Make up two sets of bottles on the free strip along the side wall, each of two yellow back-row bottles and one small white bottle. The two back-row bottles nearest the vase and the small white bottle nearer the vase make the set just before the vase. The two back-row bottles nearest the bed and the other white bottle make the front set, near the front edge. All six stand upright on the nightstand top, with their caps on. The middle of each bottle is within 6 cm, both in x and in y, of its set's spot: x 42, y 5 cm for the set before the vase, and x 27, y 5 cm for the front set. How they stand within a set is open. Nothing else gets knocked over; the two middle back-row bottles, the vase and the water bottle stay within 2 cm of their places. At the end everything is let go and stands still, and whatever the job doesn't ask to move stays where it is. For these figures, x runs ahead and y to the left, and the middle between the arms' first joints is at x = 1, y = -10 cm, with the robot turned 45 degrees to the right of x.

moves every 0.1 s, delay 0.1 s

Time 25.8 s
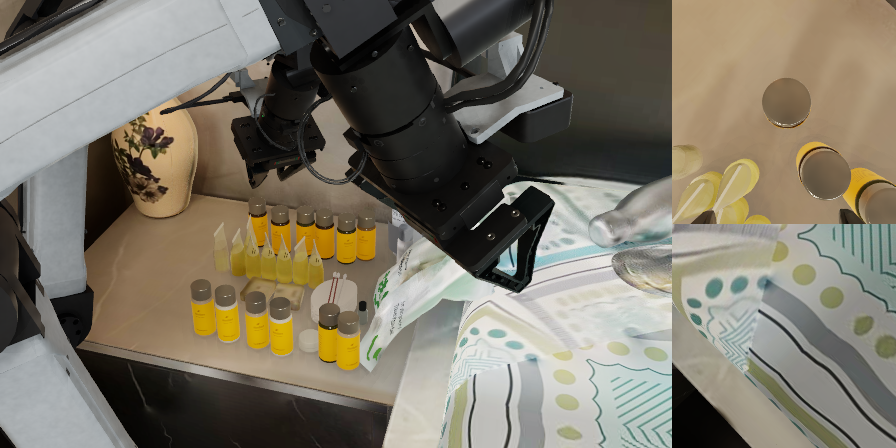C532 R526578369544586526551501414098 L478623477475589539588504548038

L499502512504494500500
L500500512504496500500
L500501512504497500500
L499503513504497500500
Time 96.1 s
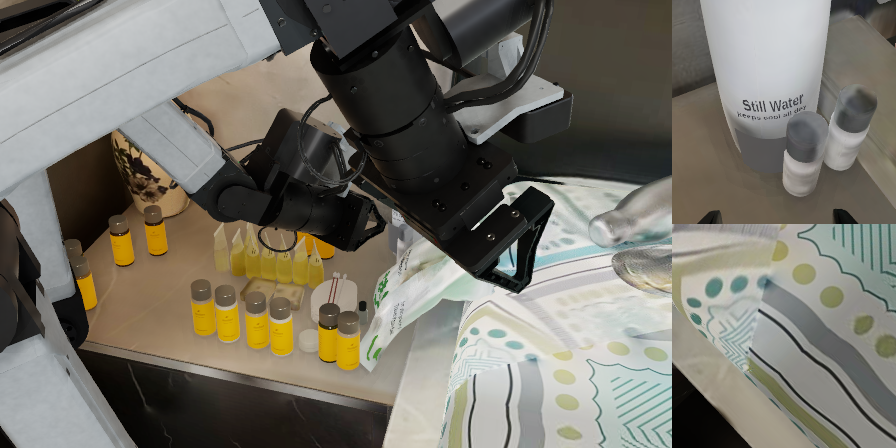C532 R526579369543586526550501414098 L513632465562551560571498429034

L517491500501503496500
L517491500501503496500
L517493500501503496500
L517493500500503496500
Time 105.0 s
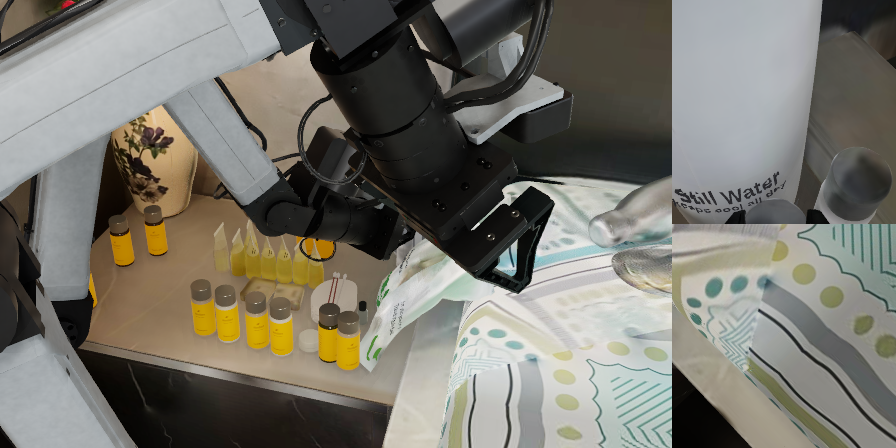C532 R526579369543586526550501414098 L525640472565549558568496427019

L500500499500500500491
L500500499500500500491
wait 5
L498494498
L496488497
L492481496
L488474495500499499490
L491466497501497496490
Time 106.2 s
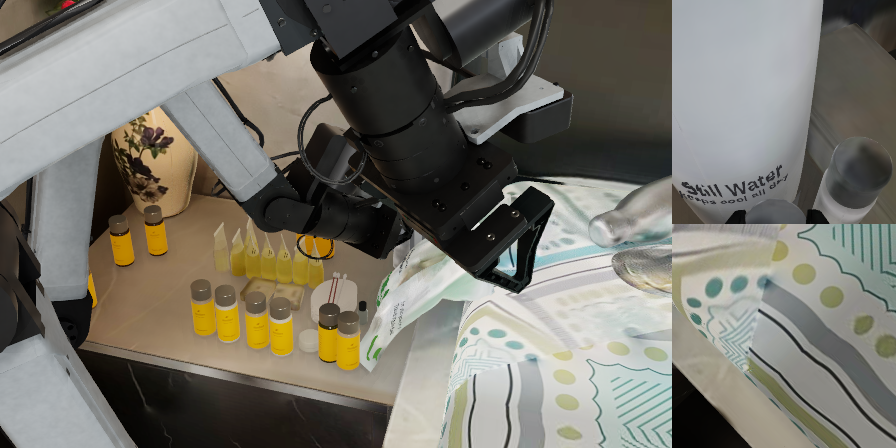C532 R526579369543586526550501414098 L524639472564551557568497427019

L493465499501496495490
L493468496501495496490
L493466494501495497490
L488452494501491496490
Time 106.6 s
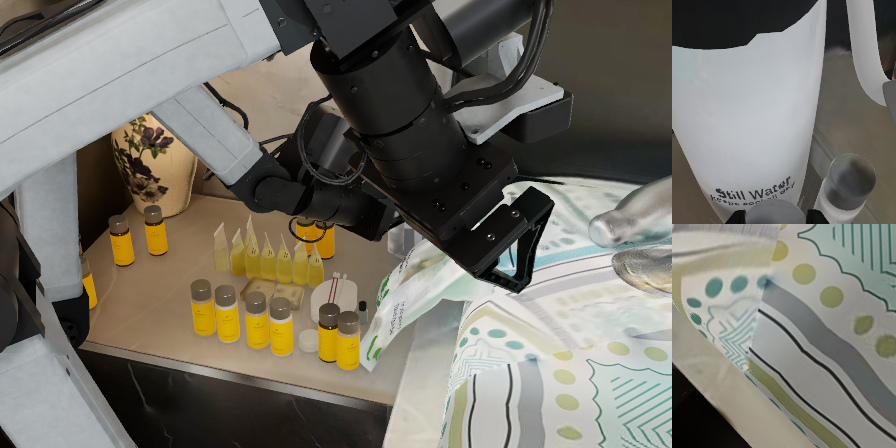C532 R526579369543586526550501414098 L521632471563551558570496428019

L486439494502488495490
L477447500503484495490
L467463507503481496490
L465483508501482499490
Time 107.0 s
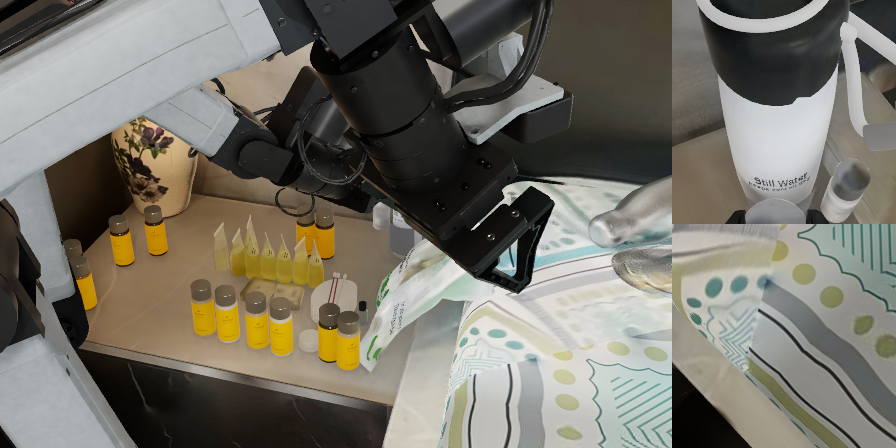C532 R526579369543586526550501414098 L515620469557552564576497435019

L460490510501482499490
L454491512501481498490
L450492513501480499490
L448495514501479499490
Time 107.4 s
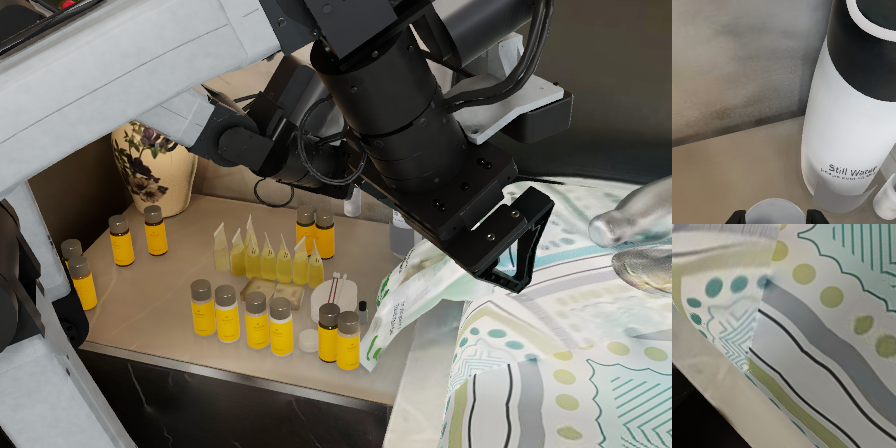C532 R526579369543586526550501414098 L507617471548552571584497445019

L447498513501478499490
L447501512501479499490
L447502509502479499490
L446503507502479500490
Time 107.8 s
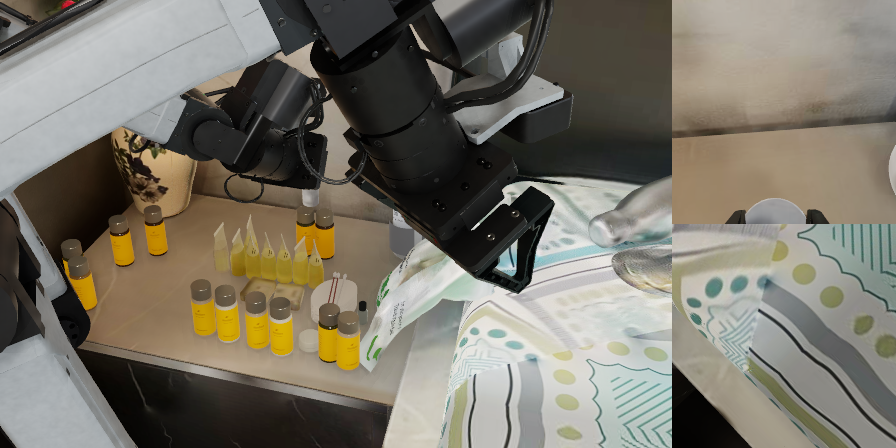C532 R526579369543586526550501414098 L493617476534552578592497462019

L446503505502479500490
L446504503502478500490
L445505500502478499490
L446505498502479499490
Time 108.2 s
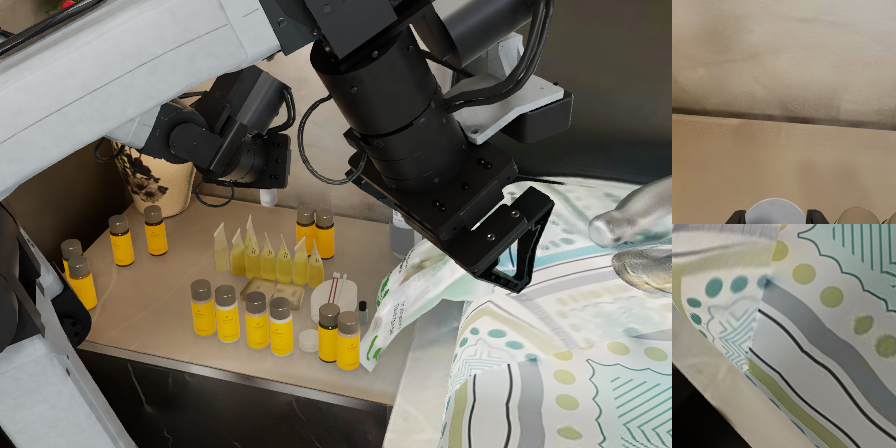C532 R526579369543586526550501414098 L477618478516552584598498482019

L446505495502479499490
L447506492502479500490
L448507491503479500490
L448509490503478500490
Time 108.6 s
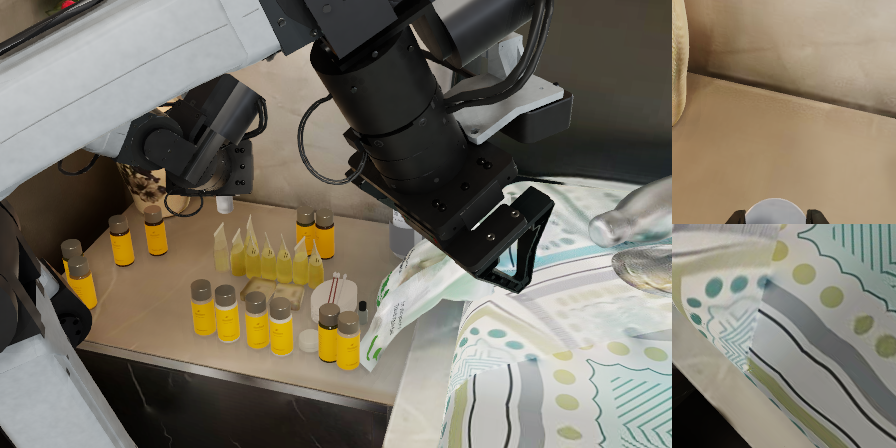C532 R526579369543586526550501414098 L462620477501552585600499500019

L447510488503478500490
L448511487504478500490
L452516488504480499490
L457521489504482500490
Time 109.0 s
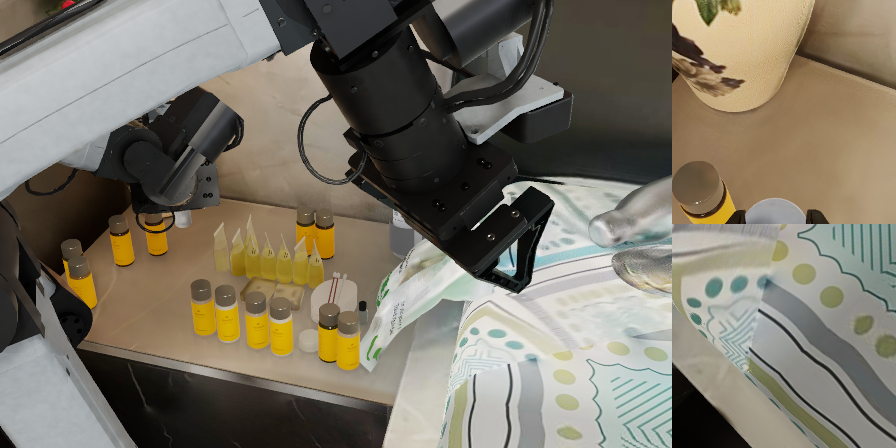C532 R526579369543586526550501414098 L448624474485552584598499519019

L462523490503485501490
L472516492503489501490
L482514495503492500490
L489515497503495500490
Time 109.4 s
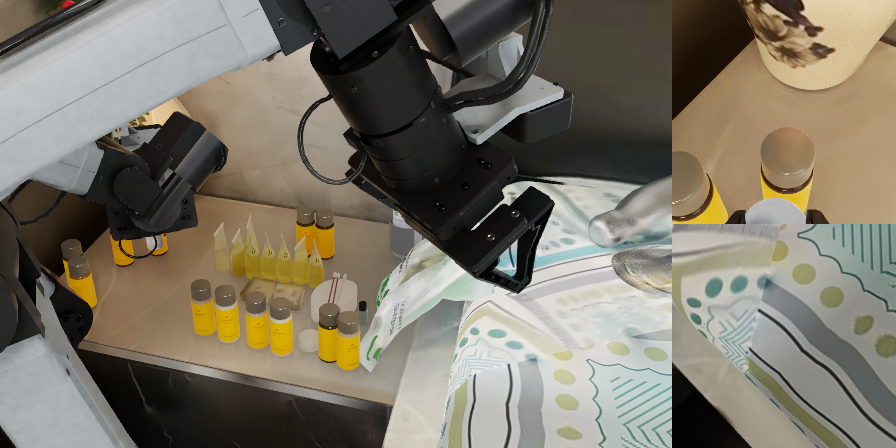C532 R526579369543586526550501414098 L440631472475551582595499530019

L491518496502495502490
L490518495500496503490
L491515495501496503490
L491509496501497502490
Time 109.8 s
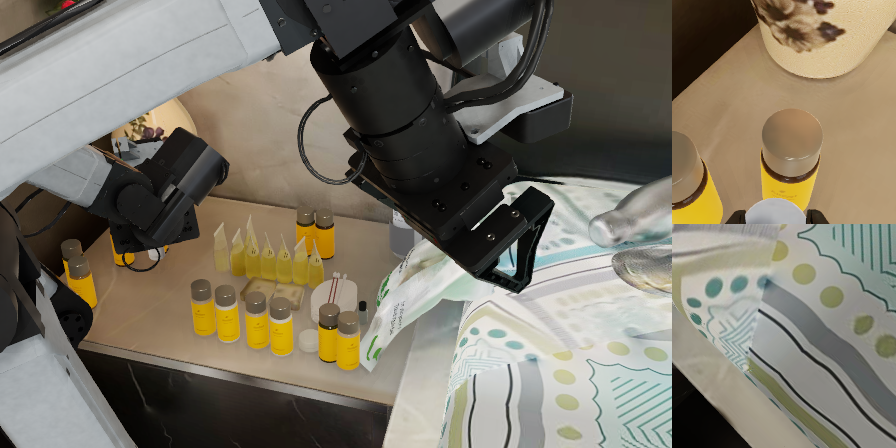C532 R526579369543586526550501414098 L440635472474551582595497532019

L492509497501497502490
L494508499502497501490
L495510499
L494511498
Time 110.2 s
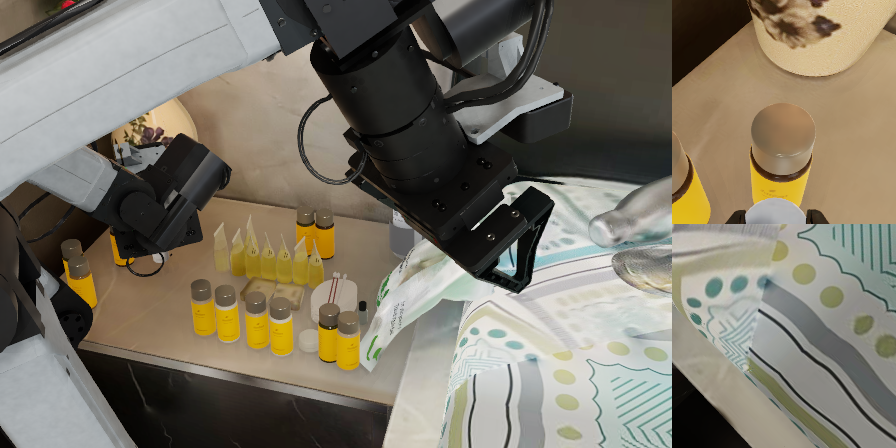C532 R526579369543586526550501414098 L441637473475550583595495532019

L493508497500498502490
L492505496
L492504496
L492504496
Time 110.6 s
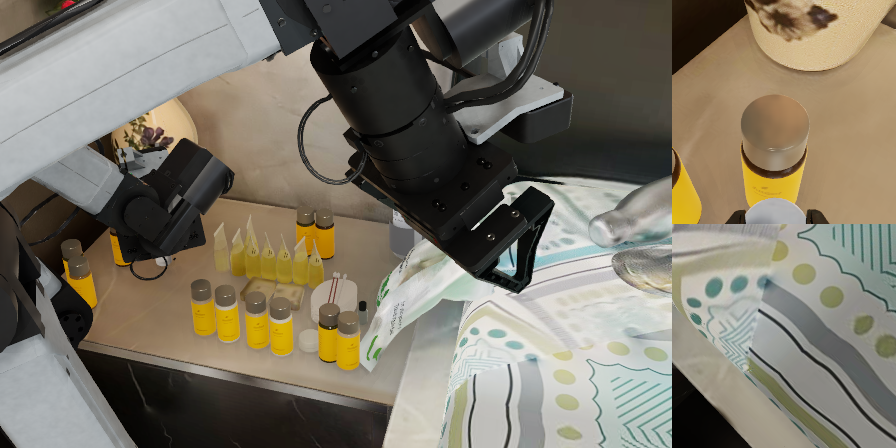C532 R526579369543586526550501414098 L441638473475550583595495532019

L491504496
L491504495500498502490
L491504495500498502490
L492503496
L492503496500498502490
L492503496
L492503496
L492503496
L492503496
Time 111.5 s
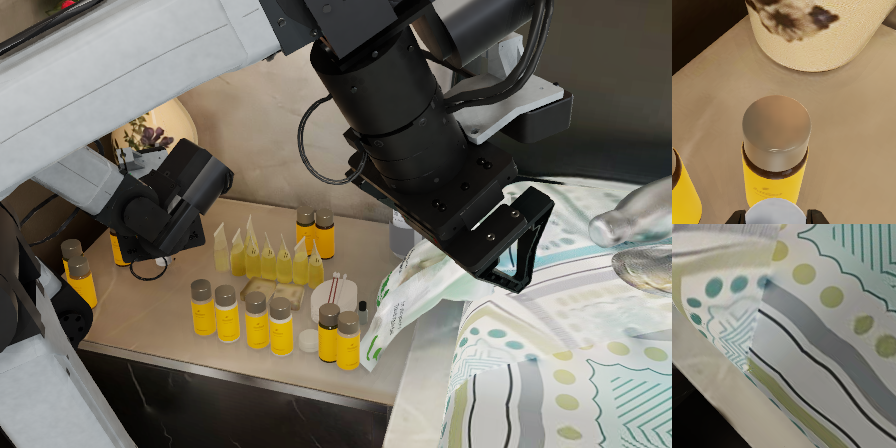C532 R526579369543586526550501414098 L441639473475550583595495532019

L493502496
L495500498
L496499499
L497499499
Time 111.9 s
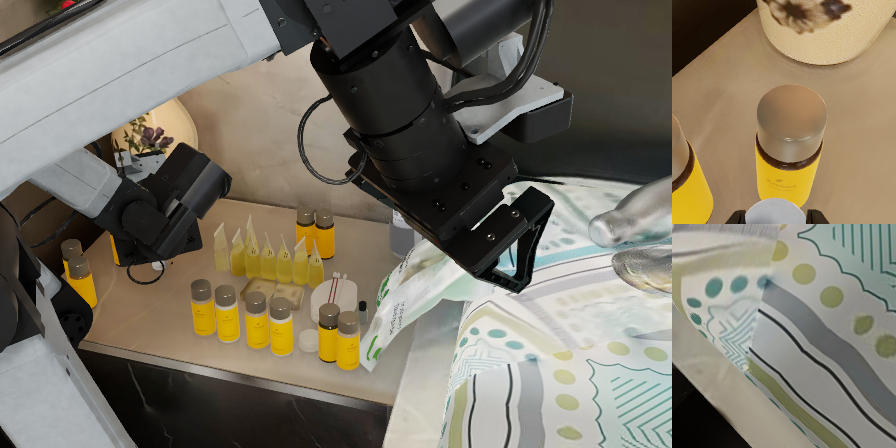C532 R526579369543586526550501414098 L440640473474550582594496533019

L497499499
L497499499
L497499499
L497499499
L497499499
L498499499
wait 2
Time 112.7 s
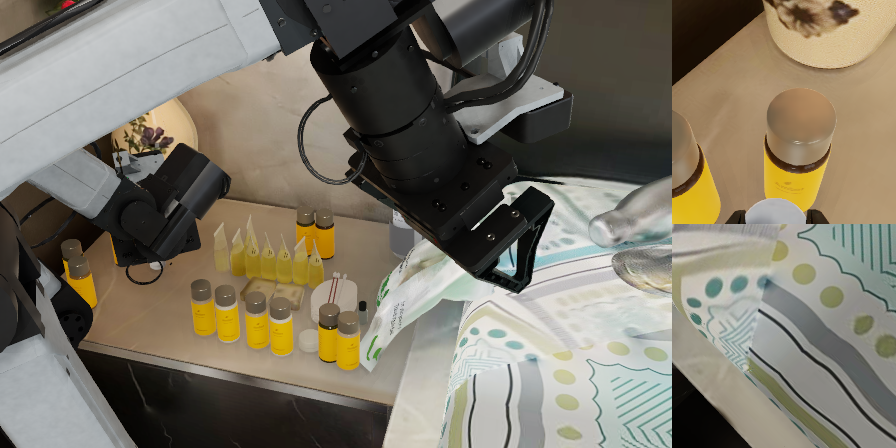C532 R526579369543586526550501414098 L439639472473550582594496534019

hold
L500500500500500500514
L500500500500500500512
L500500500500500500508
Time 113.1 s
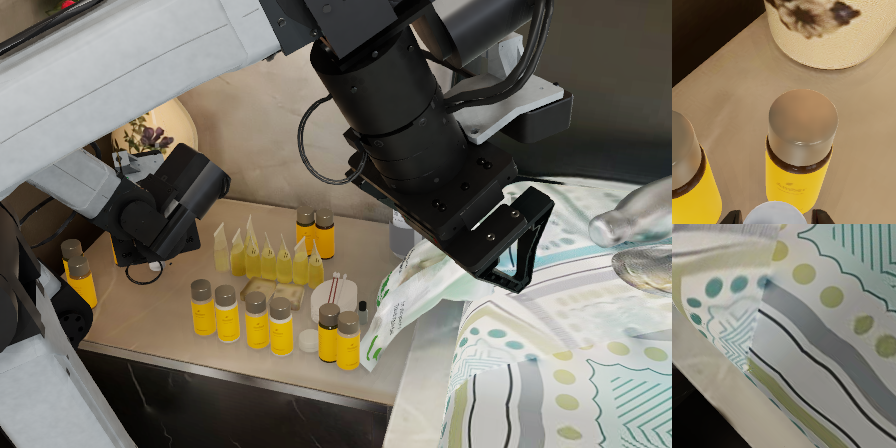C532 R526579369543586526550501414098 L439639472472549582594496534026

hold
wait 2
L503493503501500499500
L506486505503500497500
L507468507504501496500
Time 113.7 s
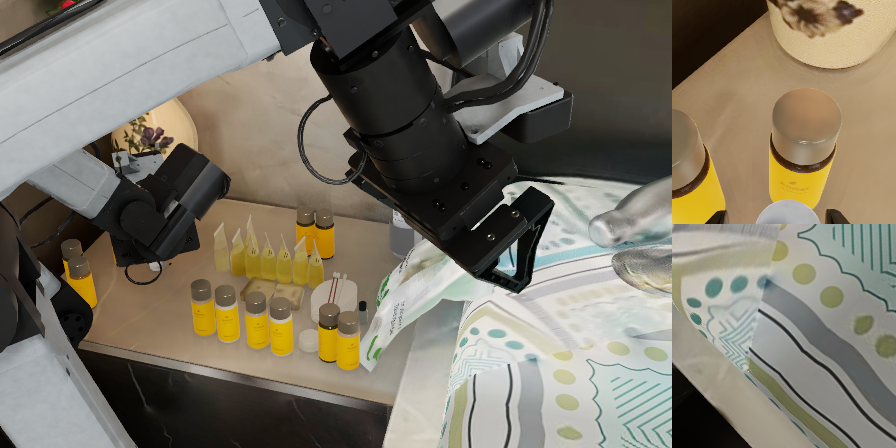C532 R526579369543586526550501414098 L439639472472550582594497534030

L507450508504502496500
L523449512505507496500
L537459514504513497500
L537476510501514501500
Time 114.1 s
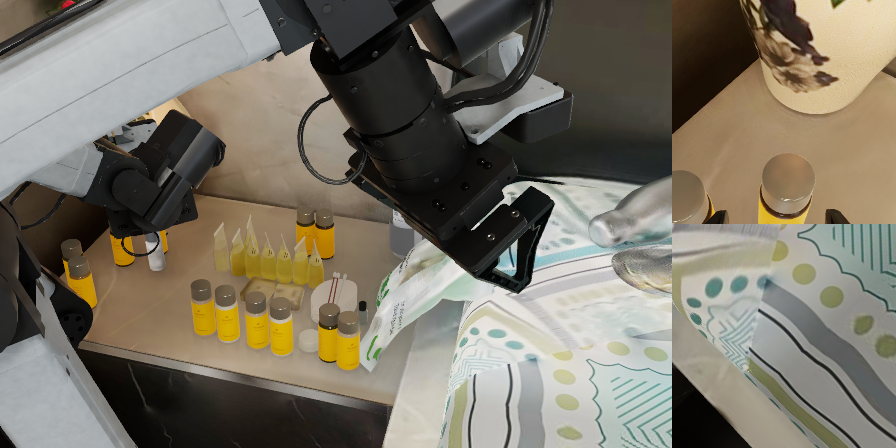C532 R526579369543586526550501414098 L440627474474547584594493533030

L536494505498519504500
L536505502497522505500
L541507503497526506500
L543511502496529508500
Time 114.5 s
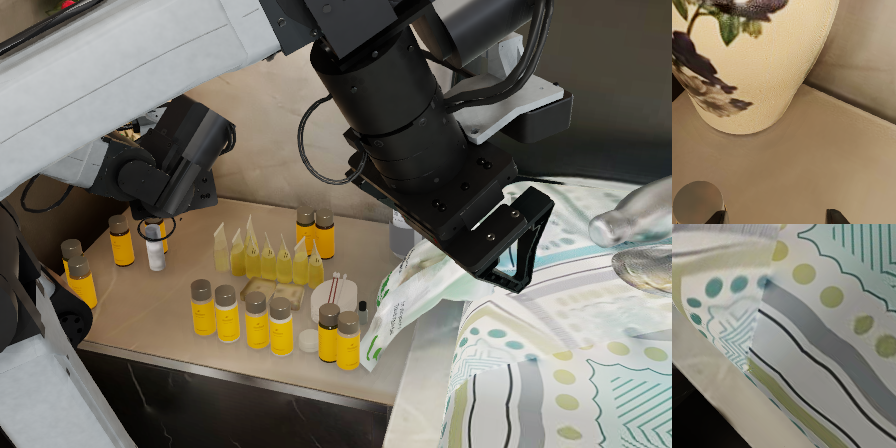C532 R526579369543586526550501414098 L450623476487544589598492518030

L545510503497531508500
L547510503498532508500
L547511501498532508500
L547511499498532508500
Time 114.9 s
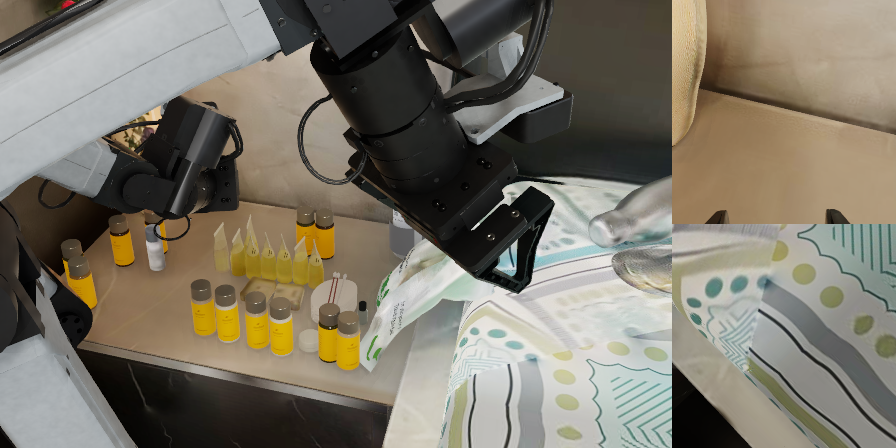C532 R526579369543586526550501414098 L460623478505542590600494497030

L549508497500533506500
L550504496501533505500
L551499496502532504500
L552492496504530502500
